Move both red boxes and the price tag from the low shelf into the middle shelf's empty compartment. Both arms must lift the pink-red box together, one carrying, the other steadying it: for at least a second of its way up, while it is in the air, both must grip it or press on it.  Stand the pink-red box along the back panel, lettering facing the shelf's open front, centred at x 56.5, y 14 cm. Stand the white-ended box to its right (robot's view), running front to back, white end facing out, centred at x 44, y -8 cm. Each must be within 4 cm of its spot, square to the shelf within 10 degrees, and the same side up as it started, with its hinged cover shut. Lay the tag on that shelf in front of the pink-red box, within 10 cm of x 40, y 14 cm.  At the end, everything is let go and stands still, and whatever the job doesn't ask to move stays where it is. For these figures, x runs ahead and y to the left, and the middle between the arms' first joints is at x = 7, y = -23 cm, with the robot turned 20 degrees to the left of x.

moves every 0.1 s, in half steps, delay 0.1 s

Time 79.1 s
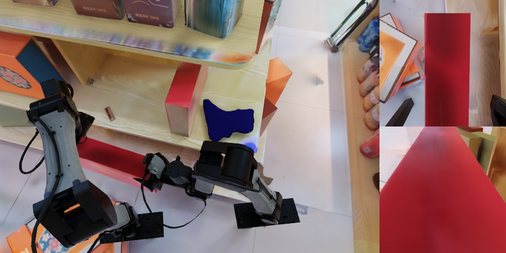C562 R448702318408524530531502595079 L406669328467594510531501595098

R478380490510490534490
R480386491510490534490
R480386491510490534490
R480386491510490534490
R480386491510490534490
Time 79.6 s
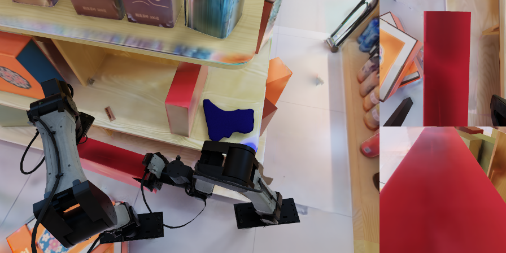C562 R448701318407522530531502595079 L406669328467594510530500595098

R480396491509492529490
R485416494506494522490
R488446497505496514490
R492476500502498507490
R494494500
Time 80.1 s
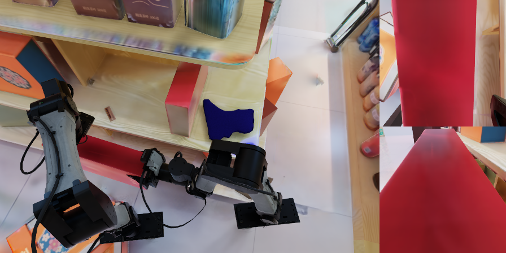C562 R445688316404509526527502596079 L406669328467594510530500595098

hold
hold
hold
hold
hold
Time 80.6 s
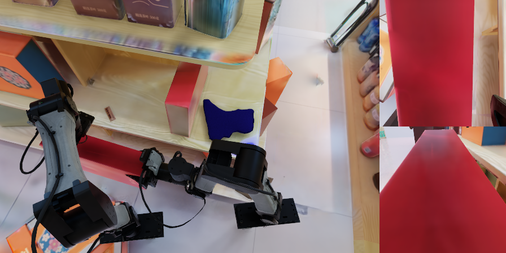C562 R445687317404508526526502596079 L406668328467594511530500595098

R500504500
R500504500
L501508498504498516500
L503516497508498531500
L503526488509494544500
L500530475506490547500
L490540475502488540500
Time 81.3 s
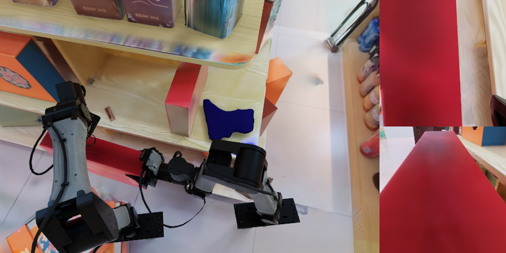C562 R445687317404508526526502596079 L408671331450585519533498595098

L482546473501490529500
L482546475499492520500
L490534477497494512500
L492530481496496509500
L493530486498496508500
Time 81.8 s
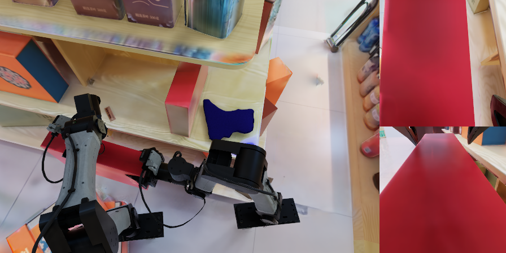C562 R445688317404508526526502596079 L405676330439577519529500596098

L496534484496498507500
L496534482496498507500
L496534482496498507500
L496534482496498507500
L498530483497498505500
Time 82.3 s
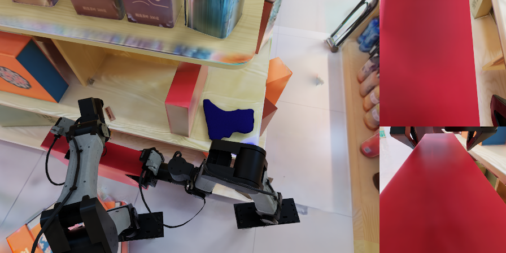C562 R445688317404508526526502596079 L404680330436574519529500596098

L498524483
L500520485
L500518485
L500518485
L500518484
L500518484
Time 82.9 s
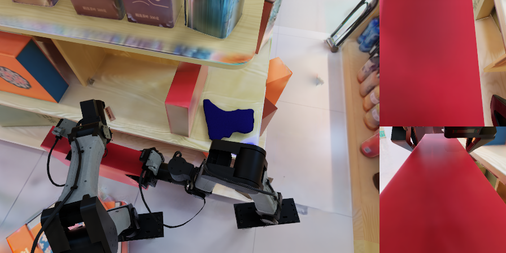C562 R445687317404508526526502596079 L404682329435574519528501596098

L501512488
L500504494
hold
hold
hold
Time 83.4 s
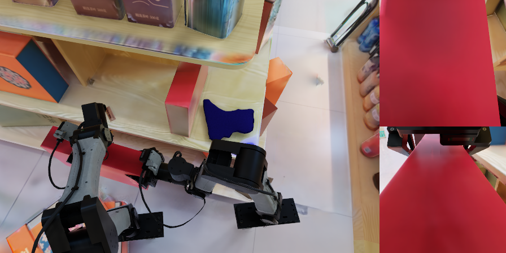C562 R445687317404508526526502596079 L404683328434573517528502596098

hold
hold
L500500500500500500475
L500500500500500500475
L500500500500500500487
L501502498500500500494
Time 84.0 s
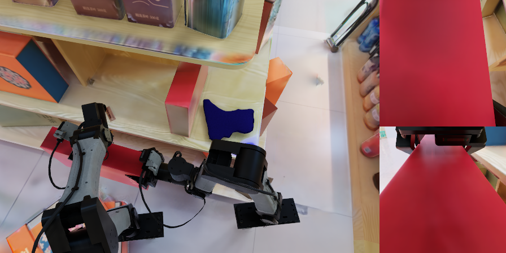C562 R445687316404508526526502597079 L404683328434573518528502596080

L501502498500500500494
L501500498500500500494
L501502498498500499504
hold
R504478501 L502478499
R506452500499502498490 L505456497499500498500
R508426500 L506430502
R511412505501504496490 L510416509503502495500
R513410507505506497490 L511412513505504495500
R512410509505506497490 L512410516508504494500
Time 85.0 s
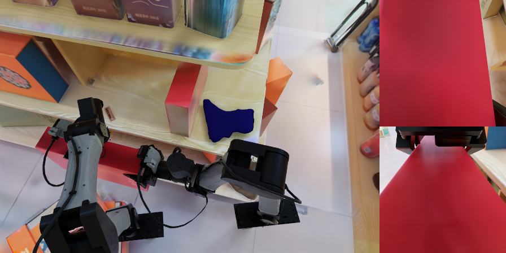C562 R446677315403512523524505597079 L405674326435575514526505596080

R512412509505506497490 L512412516507504496500
R512412509505506497490 L512412518507504496500
R512414509505506497490 L512414518507504496500
R511416511505506497490 L514416518506504493500
R512416509505506497490 L514418518506504493500
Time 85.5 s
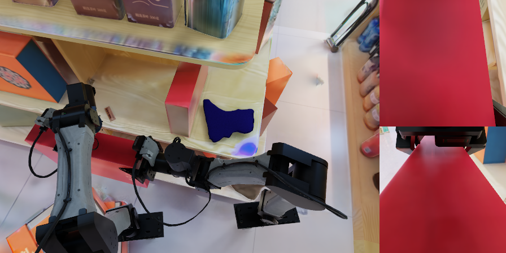C562 R447660314404515523524505597079 L406659325437577514526505596080

R512416509505506497490 L514418518506504493500
R514418510505506497490 L516420519506504493500
R514418510505506495490 L516420517508504492500
R512444509507506498490 L514444516508502494500
R508468510507504498490 L512468516508502494500
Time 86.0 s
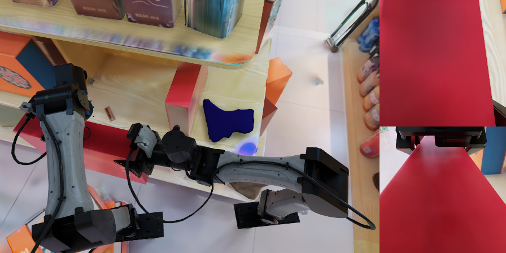C562 R448645314404517524525505597079 L407645326439578514527505596080

R508486510504504499490 L510484515507502496500
R506490508505504497490 L509488515506502493500
R506490508505504497490 L509488513506502493500
R506490508504504499490 L509488513507502496500
R506494508504502499490 L510490511507502496500
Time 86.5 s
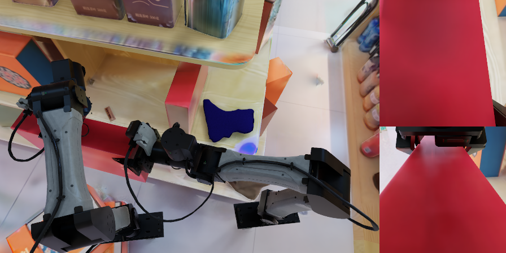C562 R448644315404517524525505597079 L407643326439578514528504596080

R505498505 L508496508505500495500
R503500503 L507498506503500495500
R502502501 L505500503
hold
hold
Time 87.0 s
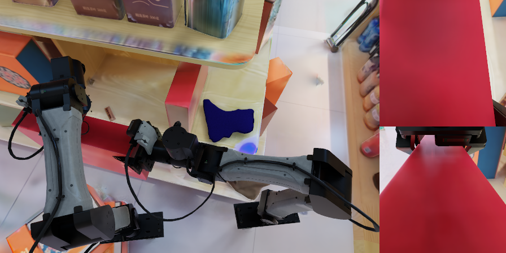C562 R449643315405516525526503596079 L408643327440578516529502596080

hold
L500500500502498501520
L500500500502498501520
L496500499499500502512
R499492498 L492498498
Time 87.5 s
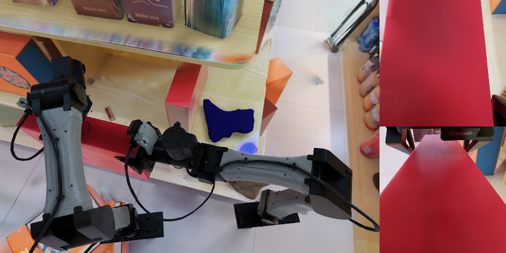C562 R449645316405519527527502596079 L409643327442580516527500596098

R497492495 L492498498497502505500
R497494495 L492498498497502505500
R499498496 L481470501502504517500
L468442504504506530500
L470440503506506531500
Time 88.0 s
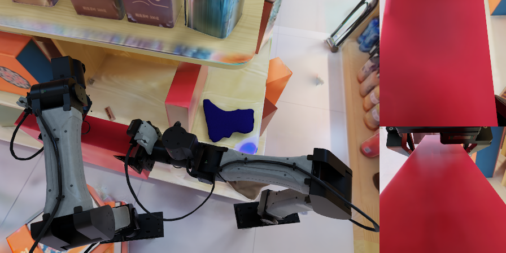C562 R449644316405517527527502596079 L408641329439577518529500596098

L461430492506506533500
L452426485506506533500
L446420484506508533500
L439422473503508530500
L435428470499508527500
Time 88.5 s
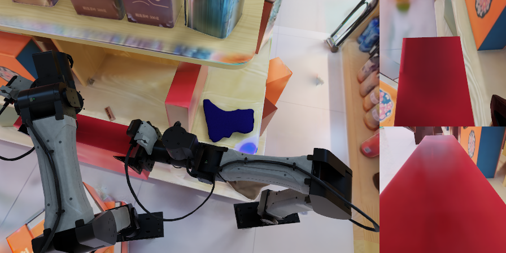C562 R449644316405517526526502596079 L399627328427562528533496594098

L438434469496510524500
R505490497500502500490 L442442470494514521500
R511476497 L443446473497516520500
R516466494501504502490 L445450473497518518500
R521444491503504505490 L444464469495522511500
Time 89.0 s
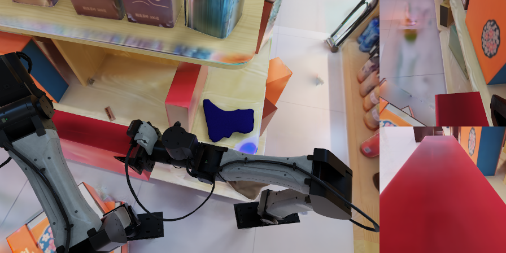C562 R450646315406521525527503596079 L384615321418549530533498594098

R523418490505504512490 L445478467493524504500
R525404490506506516490 L450484470494526500500
R518406494506506516490 L472486490498526501500
R516410494506506516490 L475492500500526500500
R515420491505504514490 L475500500500524500500
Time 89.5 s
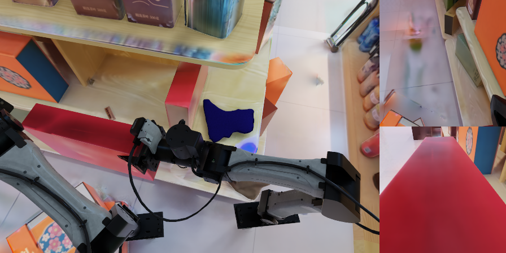C562 R453639315406519527528503596079 L374611312419548533539501592098

R515430490505504512490 L472500495500520500500
R513434489505504512490 L479500501500520500500
R511436489505504512490 L482502504501518498500
R511436489503502511490 L484500504500516500500
R513436489503502511490 L485496502502514501500
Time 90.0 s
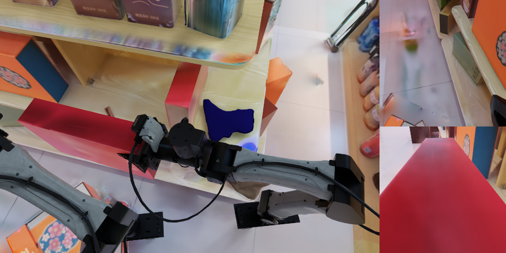C562 R454636315406519528529503596079 L369612308421549538544502590098

R513434489505502512490 L485494500502512501500
R511434490505502512490 L485494500502510501500
R511436490505502512490 L487496501502510501500
R511442490505502512490 L491496504502508501500
R509446490504502509490 L495496505501508502500
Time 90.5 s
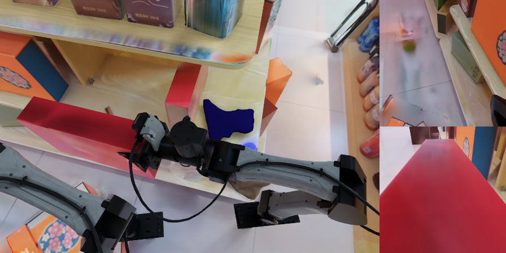C562 R455633314406518528529503596079 L367612307423549540546501589098

R508450492504502509490 L496496507501506502500
R506452491504502509490 L497496505
R506452491504502509490 L497498505
R506452491504502509490 L497498505
R508456494504502509490 L497498503
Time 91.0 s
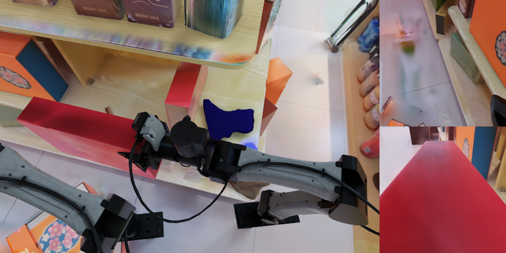C562 R455632314406517529530503595079 L366611307423548541548502588098

R507466498504502507490
R504484499
hold
R496514501
R496514501
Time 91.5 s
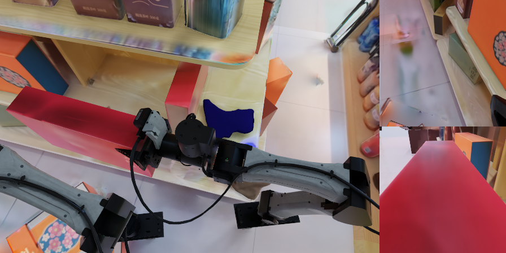C562 R457625313405512530531502595079 L366611307423548542549501587098

R496514499
R496514499
R496514501
R496514501
R496514501
R496512501
R496512501
R490506522500512500490
R486498544502524501490
R481486572501538502490
R484468591504548507490
R495456573503540511490
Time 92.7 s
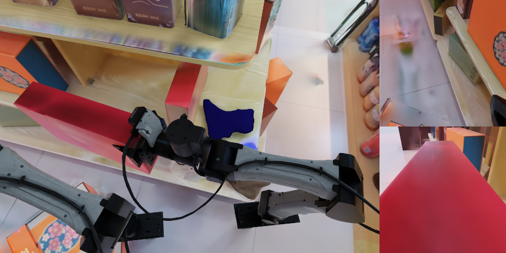C562 R453629320410515541541501591079 L366611307423548542549501587098

R498448576505542514490
R498448584505546512490
R497458576503540511490
R500472585502544509490
R502478596502546507490
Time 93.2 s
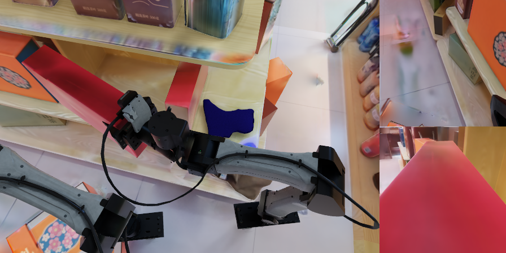C562 R449623331420510559560499580079 L366611307423548542549501587098

R501480589502542507490
R507492593500540506490
R508500593500538506490
R505506599500538506490
R510524594501532504490
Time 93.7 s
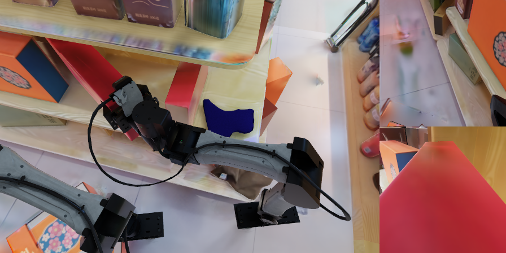C562 R446624346434507575575499566079 L366611307423548542549501587098

R516546587499528502490
R519564602499528502490
R500500500500500500490
R500500500500500500490
hold
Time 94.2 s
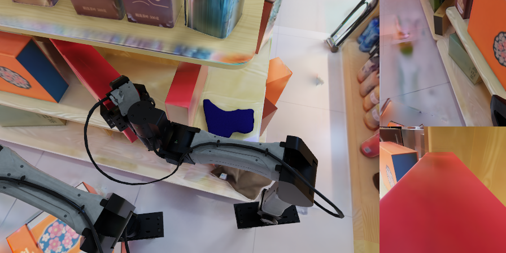C562 R445624344434506575575499566079 L366611307423548542549501587098

R501504498
R503504503
R516498494502504501490
R528492487505506505490
R529492493507512506490
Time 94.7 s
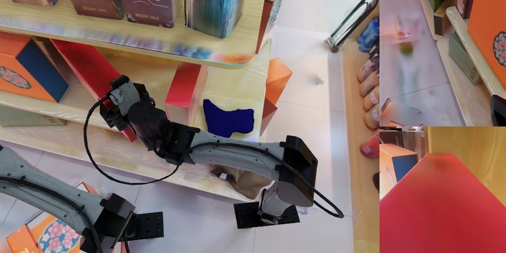C562 R445624344434505575575499566079 L366611307423548542549501587098

R529494501505516503490
R524498527504518501490
R520506549503520503490
R512526565502520501490
R505546582502518499490
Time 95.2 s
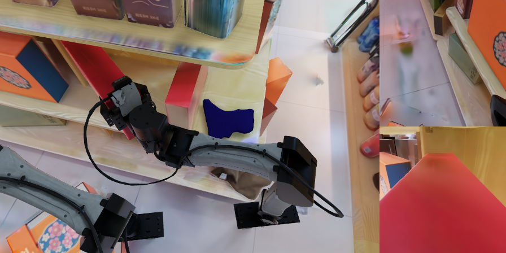C562 R447623347439499580580501561079 L366611307423548542549501587098

R507564585501514496490
R512562573501510496490
R512548549
R507552529
R498562516498496493490
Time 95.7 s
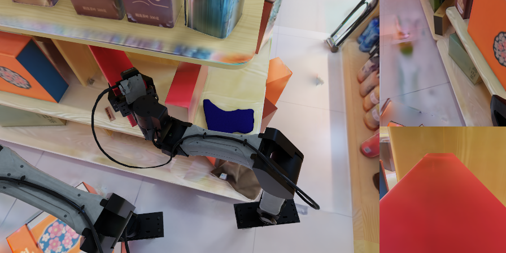C562 R449629360448496585585502552079 L366611307423548542549501587098

R493572513496494491490
R493574513495494488490
R497564512494494490490
R501554511496496493490
R504544509497498495490
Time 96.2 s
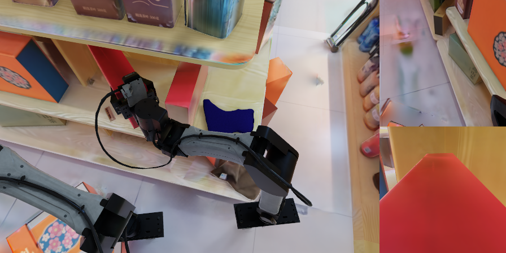C562 R448636361446499584584500554079 L366611307423548542549501587098

R502542509
R503548511497498495490
R503554511496498493490
R503554511496498491490
R504546509496498493490
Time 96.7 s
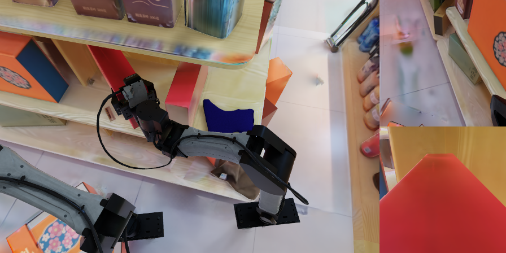C562 R448639362446498584584501554079 L366611307423548542549501587098

R504538507496498493490
R505532505497498495490
R505530505497498495490
R505530505497498495490
R503528505497498495490
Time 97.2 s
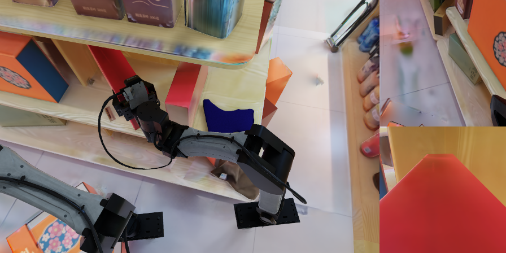C562 R448641362446498584584500554079 L366611307423548542549501587098

R503522505
R501520502
R500518500
R500518500
R500516500
